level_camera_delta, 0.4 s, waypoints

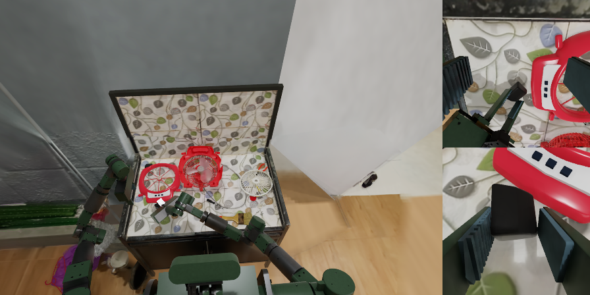R -324 1169 600, -48 74 47, 70 0 71, 36. L -445 1046 601, 0 100 0, -8 0 100, 80. Camera 1207, 0 75 66, 100 0 0

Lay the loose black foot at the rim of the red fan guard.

R498511498499500500517 L501503499499499500499
